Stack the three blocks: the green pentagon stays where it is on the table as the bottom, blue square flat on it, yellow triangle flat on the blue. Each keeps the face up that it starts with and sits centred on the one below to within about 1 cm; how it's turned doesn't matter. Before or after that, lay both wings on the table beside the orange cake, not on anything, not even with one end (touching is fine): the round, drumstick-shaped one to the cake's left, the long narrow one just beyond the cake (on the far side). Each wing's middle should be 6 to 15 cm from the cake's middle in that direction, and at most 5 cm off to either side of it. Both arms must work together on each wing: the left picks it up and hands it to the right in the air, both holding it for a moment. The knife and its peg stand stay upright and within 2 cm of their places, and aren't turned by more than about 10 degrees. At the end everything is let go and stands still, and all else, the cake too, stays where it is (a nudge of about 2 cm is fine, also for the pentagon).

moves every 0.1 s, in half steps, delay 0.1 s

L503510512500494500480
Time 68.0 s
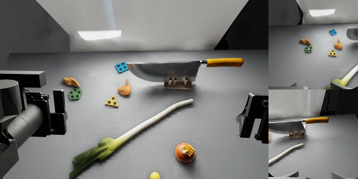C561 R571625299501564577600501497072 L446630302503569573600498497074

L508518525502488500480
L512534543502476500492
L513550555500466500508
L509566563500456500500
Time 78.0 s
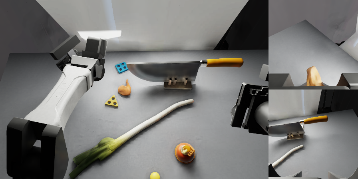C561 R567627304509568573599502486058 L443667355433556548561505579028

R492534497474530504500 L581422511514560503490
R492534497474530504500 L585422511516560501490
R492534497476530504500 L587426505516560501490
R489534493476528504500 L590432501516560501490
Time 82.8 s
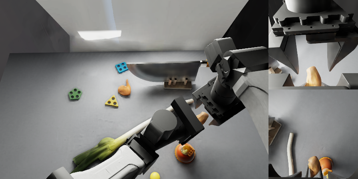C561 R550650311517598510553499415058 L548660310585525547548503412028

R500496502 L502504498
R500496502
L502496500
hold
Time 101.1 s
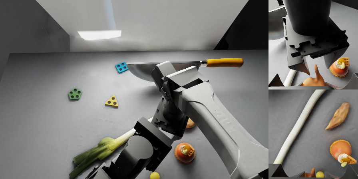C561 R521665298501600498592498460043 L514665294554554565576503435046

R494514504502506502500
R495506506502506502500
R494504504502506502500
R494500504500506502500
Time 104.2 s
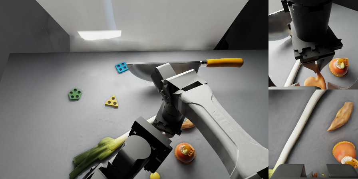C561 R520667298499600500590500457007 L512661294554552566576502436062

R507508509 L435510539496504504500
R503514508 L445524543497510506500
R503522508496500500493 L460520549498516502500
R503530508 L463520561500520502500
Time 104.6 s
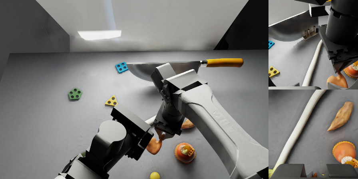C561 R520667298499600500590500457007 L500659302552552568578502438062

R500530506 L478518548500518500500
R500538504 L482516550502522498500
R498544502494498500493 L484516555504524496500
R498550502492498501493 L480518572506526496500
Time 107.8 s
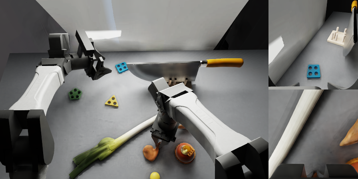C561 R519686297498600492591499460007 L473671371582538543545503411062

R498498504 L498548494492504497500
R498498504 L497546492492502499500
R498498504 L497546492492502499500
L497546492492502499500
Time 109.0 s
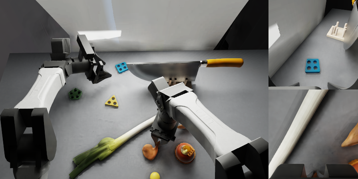C561 R518685298497600493592500460007 L472678371583539540544498410062

L500492502
L500492502
L500492502
L500492502
L500492502
L500492502
R502500498500500500516 L508494503
R502500498500500500516 L516496503
R502500498500500500516 L523496508500502500500
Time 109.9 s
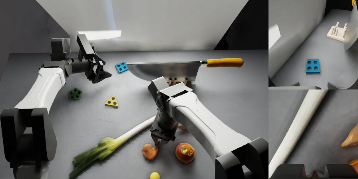C561 R518685298497600493592500460015 L472678371583538540544499410062

L525500510
R502484498 L533502513
R502466498 L539516515
R504438498 L539532513492498501500
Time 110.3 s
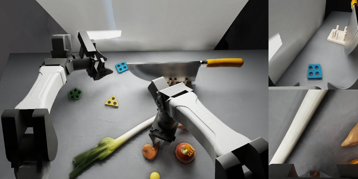C561 R518685297497600492592499460023 L475674373584536541543503410062

R506410503 L535546513490498501500
R506420503 L521550508488496501500
R526416498506500500500 L517548511490494501500
R545412490506500498500 L515544511490494503500
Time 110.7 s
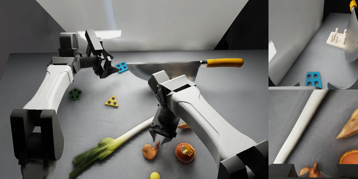C561 R518678298497600492591499460023 L480675374585535539541503409062

R549416490508500497500 L515540513492494503500
R564416493510500497500 L521540514492496503500
R568426494512498497500 L523544510490496503500
R570438492510496497500 L521546508490494503500
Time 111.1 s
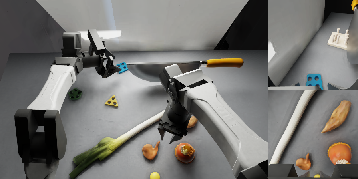C561 R525668297497600493591500458023 L482676376585535540541503409062

R553458490508496495500 L514548501488494503500
R545470488505496494500 L510548501488494503500
R541476487503494494500 L508550503488494503500
R541474487506496496500 L506550503490494503500
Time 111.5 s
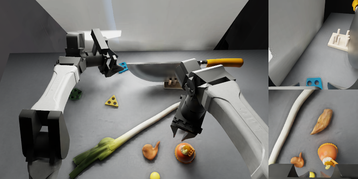C561 R532663297497600496591501458023 L485676377585535540541503409062

R541472489506496496500 L508548503490494503500
R538470493508498495500 L508544501490496503500
R532472495508496495500 L510544503490496503500
R527476492506496496500 L508544503490496503500
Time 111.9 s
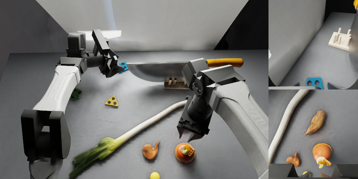C561 R537661297498600496591500458023 L485678378585535540542503409062

R527476492506498496500 L508544499490496503500
R529476492506498496500 L508544497488496503500
R525478492506498496500 L506544496488494503500
R519480490506498496500 L506542498488494503500
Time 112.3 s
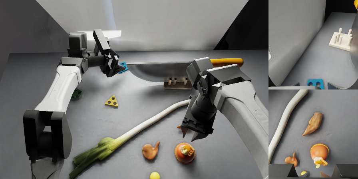C561 R539660297498600497591500458023 L486678379585535540541504409062

R515482491506498498500 L504542496488494503500
R513484491506498498500 L504542496488496503500
R511484493506498498500 L504542496488496503500
R510484495506498498500 L504540496490496503500
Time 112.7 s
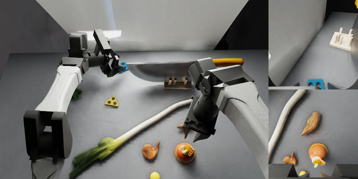C561 R540660296499600496591500459023 L486679379584536540542503409062

R508486499506498498500 L503530494490498501500
R506490500 L502512496
R504498500
R502504500 L496494502
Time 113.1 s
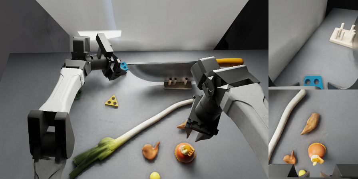C561 R541657296499600500591500460023 L487684378584538539543499410062

R502504500 L496494502
L498496502
hold
hold
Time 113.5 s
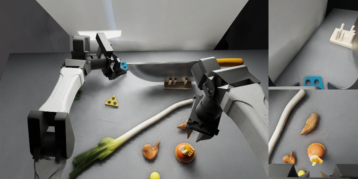C561 R541658296500600499592500460023 L487683378584538539543499410062

hold
L500500500502500500460
L500500500502500500460
L500500500502500500460
L500500500500500500463
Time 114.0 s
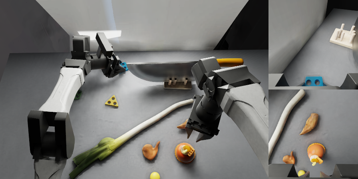C561 R541658296500600499591500460023 L487683378584538540543499410037

L500500498500500500463
L500500498500500500463
L494482498
L488462497
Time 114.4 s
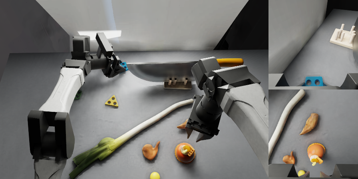C561 R541658296500600499591500460023 L487683378584537540543500410037

L462442477
L440420459498498502490
L421414446500496502490
L412408453508494499490
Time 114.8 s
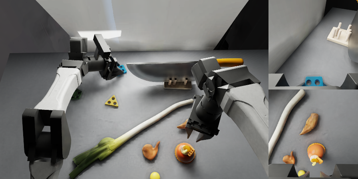C561 R541658296500600499591500460023 L483683373583541538544495410037

L418408459516496499490
L450420480520500498490
L458426479520502498490
L454432476520500498490
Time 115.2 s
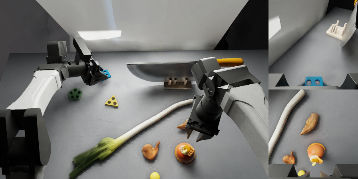C561 R541658296500600499591500460023 L469678365580542542550492414037

L444434458518500499490
L458430473518500499490
L444428481522498500490
L440430479522498500490
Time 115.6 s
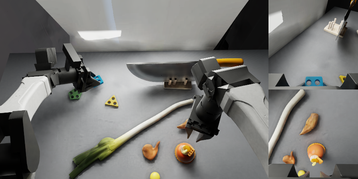C561 R541658296500600499591500460023 L462677358579542544552491415037

L437436461520498500490
L454440476518500501490
L450444474518500501490
L448446472518500501490
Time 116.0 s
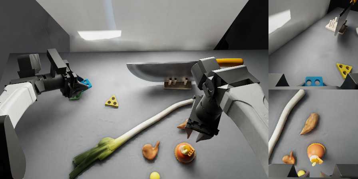C561 R541658296500600499591500460023 L451675352577542548556493417037

L440450455516500501490
L455450470516500501490
L449452468514500501490
L449456464514500501490
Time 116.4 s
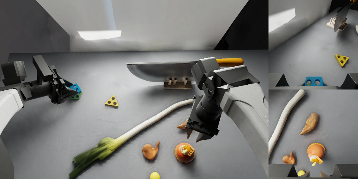C561 R541658296500600499591500460023 L442674346575541552559495419037

L446462454512500501490
L459464461510500499490
L461468469510500499490
L472470476512504501490
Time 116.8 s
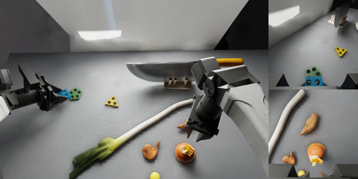C561 R541658296500600499591500460023 L434675340573541555561495421037

L478472478512504501490
L482470479512504501490
L483468483510504499490
L485464487510504499490
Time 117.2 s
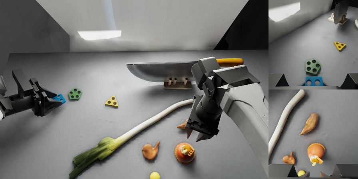C561 R541658296500600499591500460023 L430677336573541555562496421037

L487462493512504501490
L488464495512502501490
L488466495512502501490
L487468493510502499490
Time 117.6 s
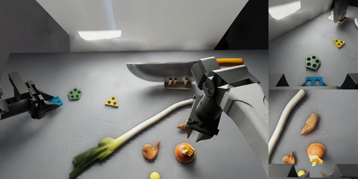C561 R541658296500600499591500460023 L427678334573541555562496422037

L492464497512502499490
L496462500510504499490
L500462502510504499490
L502460504510504501490
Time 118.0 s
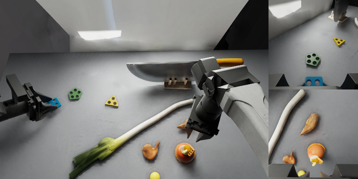C561 R541658296500600499591500460023 L426678333573541556562496422037

L500460506512504501490
L500460506510504501490
L500462506510502501490
L498470506508502499490
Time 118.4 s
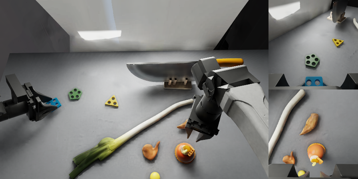C561 R541658296500600499591500460023 L427677333573540555561497421037

L497480506506500500490
L496492504
L496500502
L496500502
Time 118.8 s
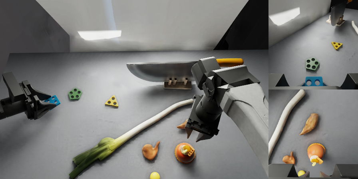C561 R541658296500600499591500460023 L427673333574538556561499421037

L496500504
L496500504
hold
L500504500
L500506500
L500506500
L500506500
L500506500
L515504509
L530506518500502502490
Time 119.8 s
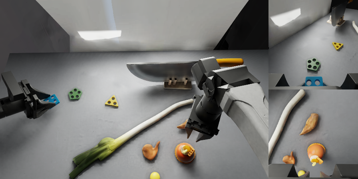C561 R541658296500600499591500460023 L426673334573537557561500421037

L551508534
L568512545
L553516534
L545524530494496500490
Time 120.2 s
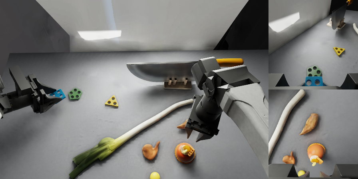C561 R541658296500600499591500460023 L433671339575536556559502419037

L534532527492494501490
L524536522492492501490
L524546520490494501490
L530552518490496501490
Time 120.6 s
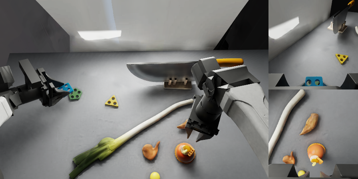C561 R541658296500600499591500460023 L438669344575535557560504420037

L523554510488496501490
L515550509490496503490
L509546507492496503490
L504548504492496503490
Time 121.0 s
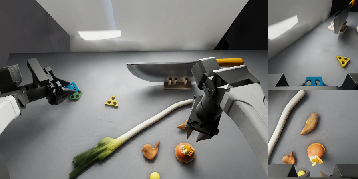C561 R541658296500600499591500460023 L442672346575535556560502420037

L504552502492496503490
L506556498490496503490
L506552498492498501490
L505554494490498501490
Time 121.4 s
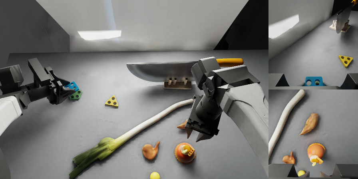C561 R541658296500600499591500460023 L442673348574535557560503420037

L507558491490498501490
L507554489490498501490
L507552489490498501490
L507548489488498501490
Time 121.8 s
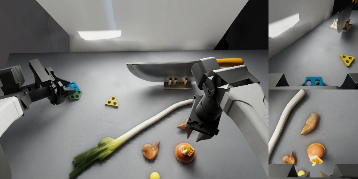C561 R541658296500600499591500460023 L442675348574535558561504421037

L507548487488498501490
L507548487488498501490
L507548487488498501490
L507544487488498501490
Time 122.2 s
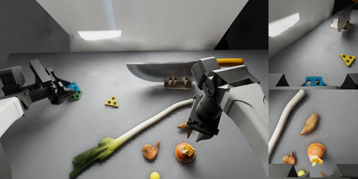C561 R541658296500600499591500460023 L442676348573536558561503421037

L505528492492500501490
L502510496
hold
L498496500
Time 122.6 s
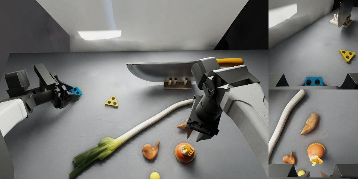C561 R541658296500600499591500460023 L443681347573538556561500421037

L498496500
L498496500
L498496500
L498496500
L498496500
L500496500
L500496500
hold
L500496500500500500528
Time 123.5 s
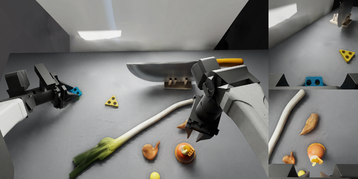C561 R541658296500600499591500460023 L443681347573539556561500421037

L500496500500500500528
L500496502502500500527
L498494504504500500508
L498494506
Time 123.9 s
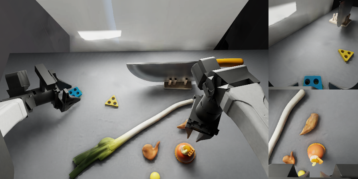C561 R541658296500600499591500460023 L443682346574539555561498421065

L498494506
L500494506
L500494506
L500476504
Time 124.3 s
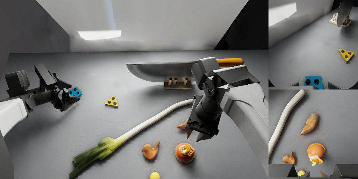C561 R541658296500600499591500460023 L443681346573539556561499421064

L500458500
L515436485
L530412471
L546422454504494498500
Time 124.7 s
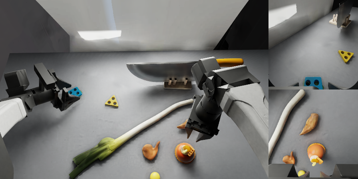C561 R541658296500600499591500460023 L443678346573539556561500421064

L563452439502488496500
L569488434498484494500
L564510445500480494500
L555508457504476496500
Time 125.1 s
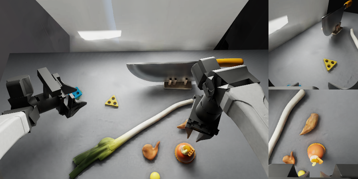C561 R541658296500600499591500460023 L453672335573537558563499422064

L548498470510474495500
L531482489512478497500
L524480504514480497500
L521484508514484499500
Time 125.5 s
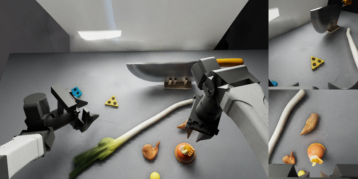C561 R541658296500600499591500460023 L463676327569537563569497427064

L522494502510486497500
L522498496508488497500
L518498499506488498500
L514500499504490498500
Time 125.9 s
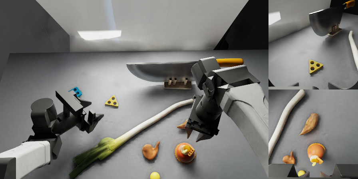C561 R541658296500600499591500460023 L466676327565533568572500431064

L512502499504490498500
L512506497502492498500
L513510493500492498500
L511512491498494498500
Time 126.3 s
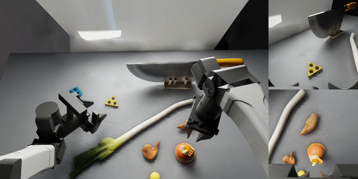C561 R541658296500600499591500460023 L469676327563531571574501433064

L505514492
L502514494
L500514494
L499514492
